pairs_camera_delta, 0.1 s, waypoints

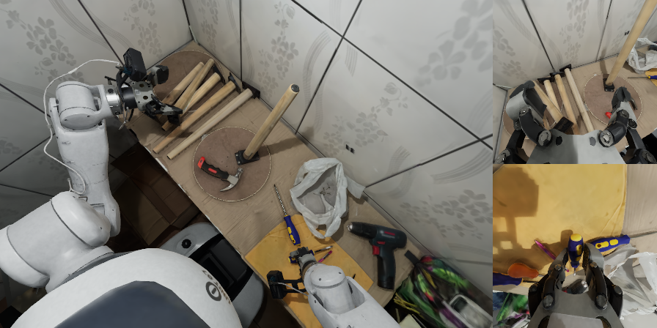R 169 298 748, -8 8 99, -29 -96 5, 27. L -197 -207 667, 90 -26 35, 36 90 -26, 120. Camera 840, 0 -29 -96

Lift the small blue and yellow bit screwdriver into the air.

R: position x=-52 y=-8 z=-41 rotation rx=+7.0 ry=-10.2 rz=-7.9 grip=-27
